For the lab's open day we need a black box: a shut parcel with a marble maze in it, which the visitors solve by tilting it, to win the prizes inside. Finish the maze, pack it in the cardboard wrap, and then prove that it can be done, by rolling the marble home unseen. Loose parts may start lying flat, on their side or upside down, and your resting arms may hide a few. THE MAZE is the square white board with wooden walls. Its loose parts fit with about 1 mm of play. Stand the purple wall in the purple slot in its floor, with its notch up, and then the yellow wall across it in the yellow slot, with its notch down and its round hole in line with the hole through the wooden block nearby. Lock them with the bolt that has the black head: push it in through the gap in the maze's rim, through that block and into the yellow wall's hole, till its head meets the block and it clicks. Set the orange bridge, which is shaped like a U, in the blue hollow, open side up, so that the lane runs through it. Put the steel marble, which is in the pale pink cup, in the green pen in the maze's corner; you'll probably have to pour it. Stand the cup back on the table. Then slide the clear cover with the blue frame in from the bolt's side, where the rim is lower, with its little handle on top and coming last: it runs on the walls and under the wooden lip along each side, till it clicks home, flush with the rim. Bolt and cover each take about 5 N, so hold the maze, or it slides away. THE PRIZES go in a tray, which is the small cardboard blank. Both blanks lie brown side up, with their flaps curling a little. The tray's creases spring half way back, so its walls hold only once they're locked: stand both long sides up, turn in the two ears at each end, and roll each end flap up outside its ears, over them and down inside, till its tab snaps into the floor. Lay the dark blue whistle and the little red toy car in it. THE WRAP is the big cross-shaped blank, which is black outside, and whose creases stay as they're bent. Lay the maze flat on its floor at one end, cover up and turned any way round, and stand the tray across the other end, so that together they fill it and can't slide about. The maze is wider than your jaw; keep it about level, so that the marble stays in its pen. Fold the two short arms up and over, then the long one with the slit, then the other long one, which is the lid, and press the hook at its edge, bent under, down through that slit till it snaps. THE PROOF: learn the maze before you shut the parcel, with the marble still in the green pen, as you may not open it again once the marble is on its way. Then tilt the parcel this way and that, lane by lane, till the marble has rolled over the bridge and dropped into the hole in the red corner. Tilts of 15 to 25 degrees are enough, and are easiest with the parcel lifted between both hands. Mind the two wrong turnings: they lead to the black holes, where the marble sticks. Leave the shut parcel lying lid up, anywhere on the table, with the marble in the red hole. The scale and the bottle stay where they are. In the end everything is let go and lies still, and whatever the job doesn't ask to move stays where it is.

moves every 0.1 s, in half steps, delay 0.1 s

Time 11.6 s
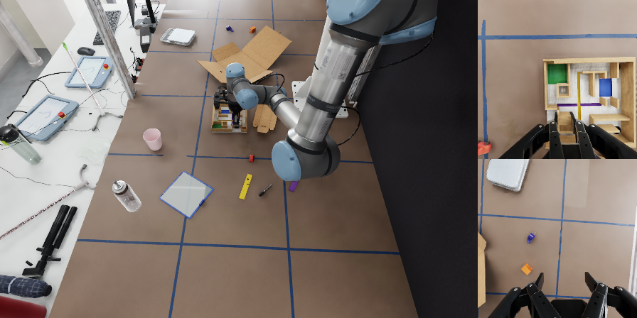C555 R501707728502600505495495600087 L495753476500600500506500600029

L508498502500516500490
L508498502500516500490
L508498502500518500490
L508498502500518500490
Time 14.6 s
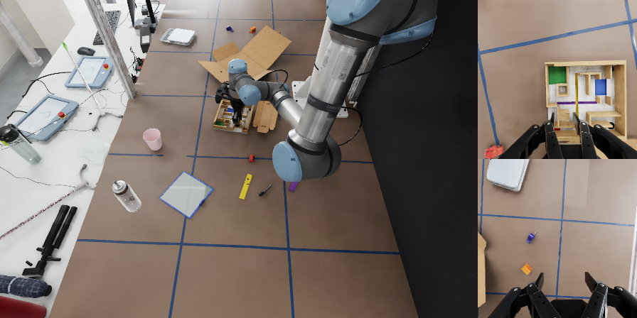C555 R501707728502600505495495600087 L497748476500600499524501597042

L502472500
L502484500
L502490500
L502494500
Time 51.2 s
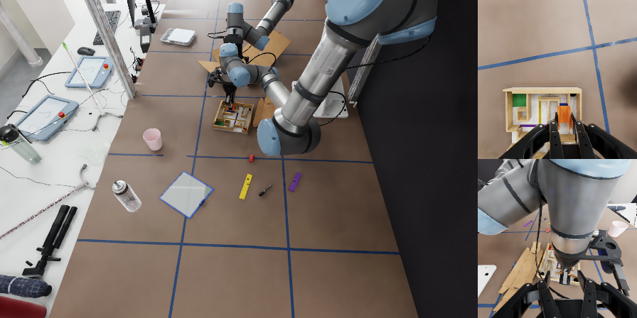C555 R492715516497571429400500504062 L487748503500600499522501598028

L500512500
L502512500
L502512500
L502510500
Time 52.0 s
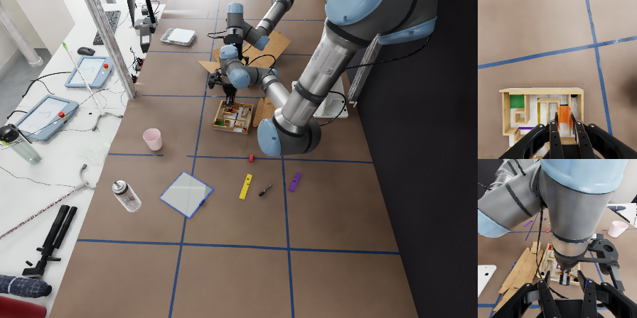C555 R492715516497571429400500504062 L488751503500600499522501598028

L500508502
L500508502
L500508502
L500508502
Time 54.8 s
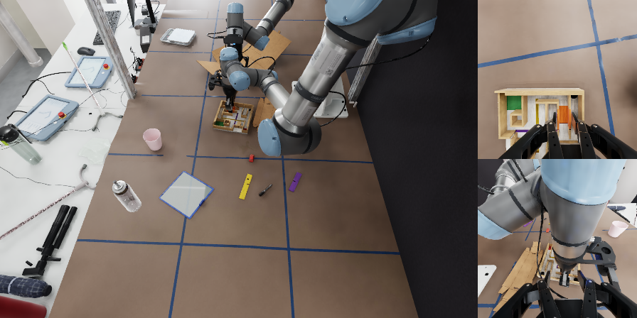C555 R492715516497571429400500504062 L488753503500600500522500598035

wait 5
L500488500
L500476500
L500464500
L500454500
L496450500
L498448500
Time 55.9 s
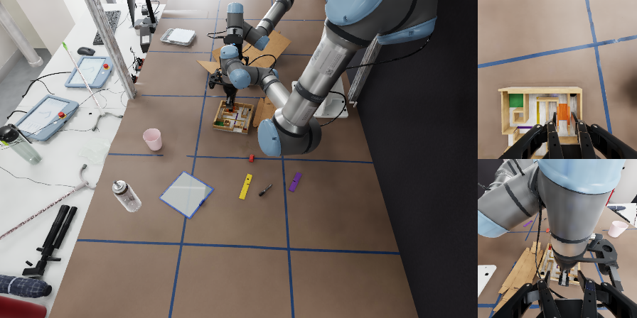C555 R492715516497571429400500504062 L488750503500600500522501598035

L496446500
L498448500
L496460500
L498470500
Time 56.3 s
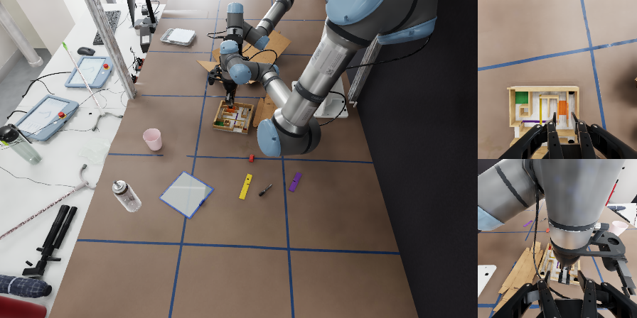C555 R492715516497571429400500504062 L488744503500600499522501598035

L496482500
L498488502
L496492502
L498494502
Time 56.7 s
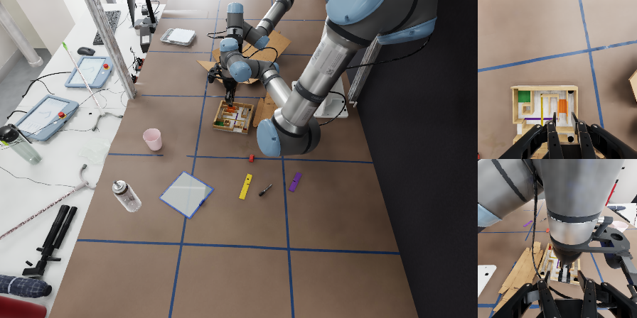C555 R492715516497571429400500504062 L488742502500600499522501598035

L496494502
L498494502
L498496502
hold
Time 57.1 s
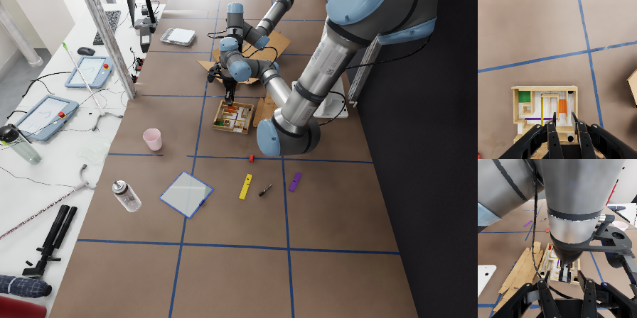C555 R492715516497571429400500504062 L488741503500600500522501598035

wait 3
L506504490500502500500
L517510467500512498500
L533516431500528498500
L553524388500546498500
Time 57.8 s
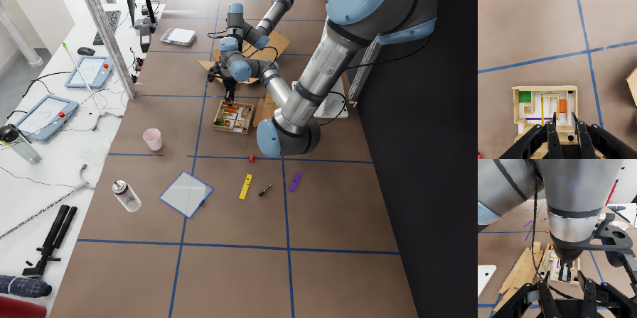C555 R492715516497571429400500504062 L488741502500600500523500597035

L576524349500562500500
L597518318500578500500
L610506297500588500500
L620488289500594500500
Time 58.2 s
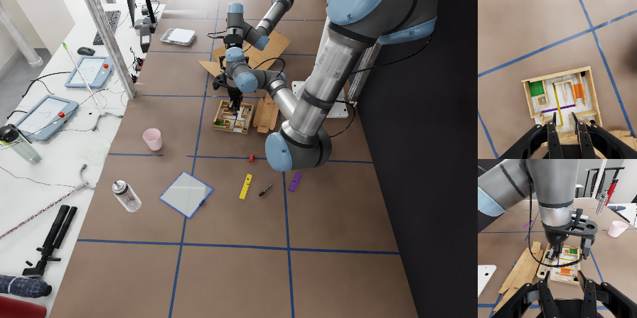C555 R492715516497571429400500504062 L496744485500600500545500589035

L624472291500596500500
L620458305500592500500
L609448327500584500500
L592448358500570500500
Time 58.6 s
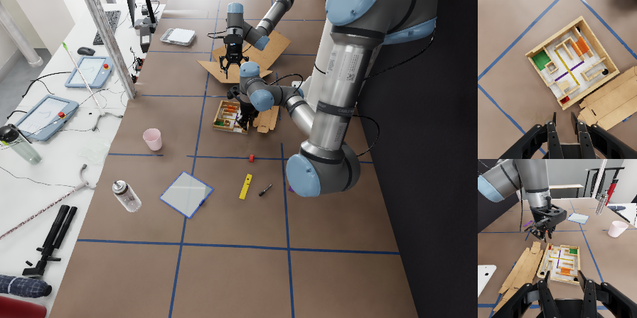C555 R492715516497571429400500504062 L510741461500600500576500565035

L570456395500554500500
L547470432500534500500
L528482461500520500500
L515492479500510500500
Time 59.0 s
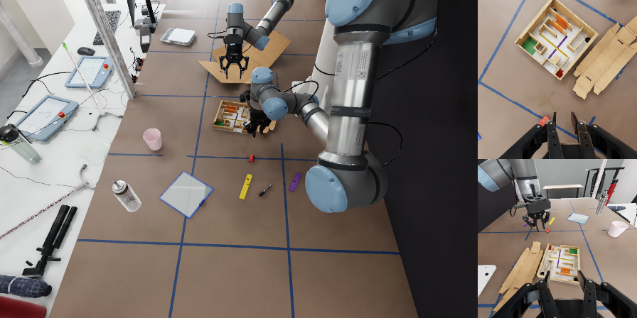C555 R492715516497571429400500504062 L519736447500600500589500545035

L508496490
L506500496
L504500498
hold
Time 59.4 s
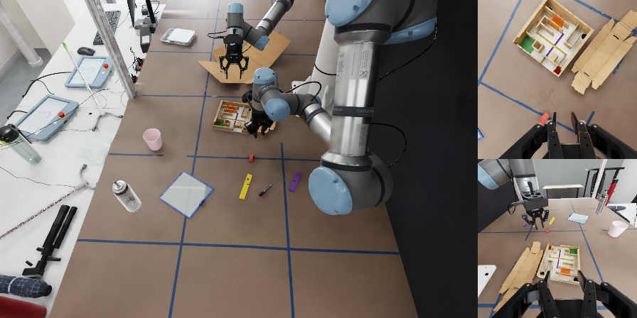C555 R492715516497571429400500504062 L520735445500600500591500542035

L508506492500504500500
L521522469498516500500
L543542434498534500500
L570560391498552500500
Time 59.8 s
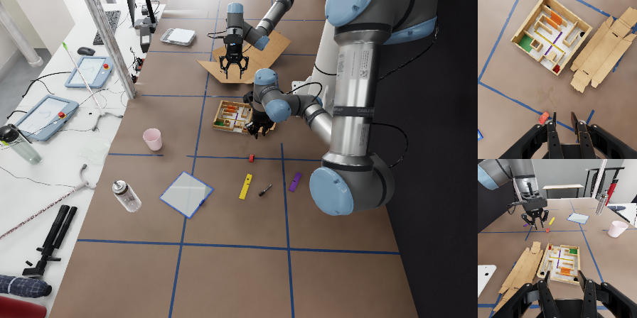C555 R492715516497571429400500504062 L521736444500600500592500540035

L594572348498572498500
L612572311498586498500
L625558285500596498500
L599540328500576500500
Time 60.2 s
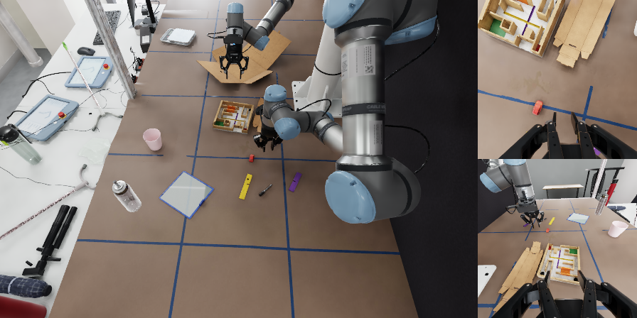C555 R492715516497571429400500504062 L531744428500600500599500514035

L599520322500578500500
L593502322500576500500
L589488322500576500500
L577478335500570500500
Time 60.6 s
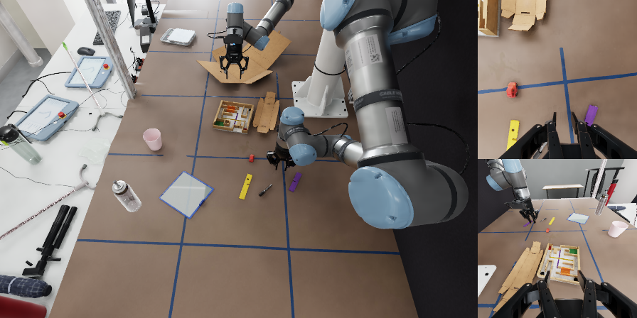C555 R492715516497571429400500504062 L544747406500600500598500480035

L559478370500556500500
L538482412500538500500
L522490447500522500500
L511494472500512500500
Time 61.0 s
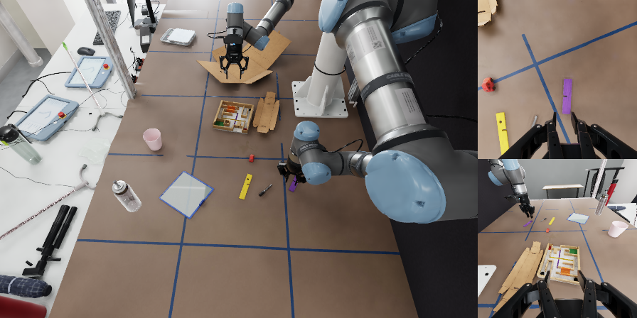C555 R492715516497571429400500504062 L552744390500600500590500456035

L505498484
L502500492
L500502494
L500502496
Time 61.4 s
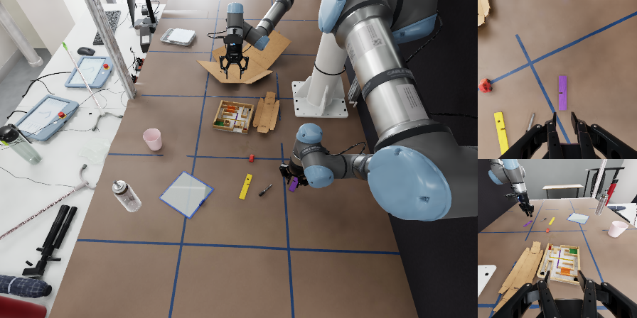C555 R492715516497571429400500504062 L553744388500600501588500453035

hold
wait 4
L500510502
L500518502
L500524502
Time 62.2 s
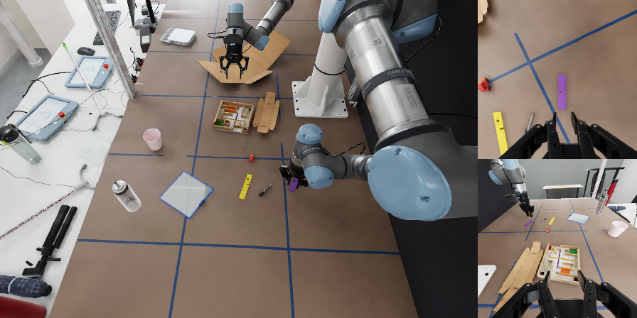C555 R492715516497571429400500504062 L553744387500600500588500453035

L500528504
L500528506
L500526506
L502524506
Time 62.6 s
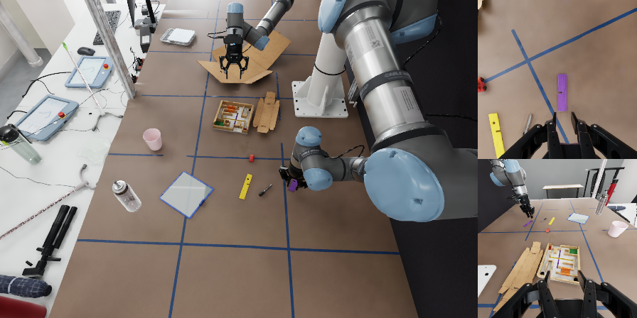C555 R492715516497571429400500504062 L553747387500600500588500453035

L502522506
L502520506
L502518506
L500516506
